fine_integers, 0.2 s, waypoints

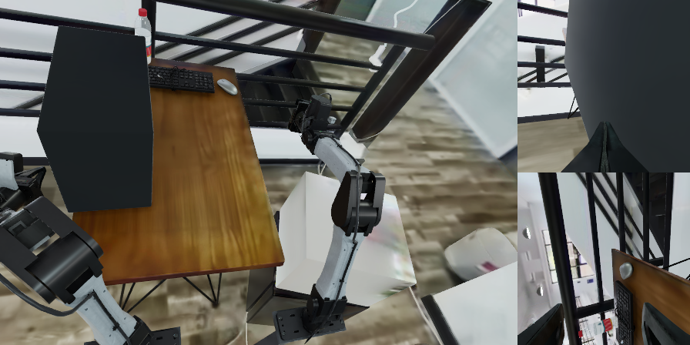R 631 -282 237, 93 -15 -33, -33 6 -94, 60. L 417 456 141, 91 -36 -20, -31 -92 25, 0. Camera -114 206 846, 57 -35 -75, -20 -94 28
63061,-28184,23679,-13506,15914,-11272,5960,41687,45628,14094,21587,-1291,16844,0

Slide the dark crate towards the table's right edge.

63895,-27236,24154,-12992,15659,-11312,5960,43111,44958,14418,20771,-2437,17066,0
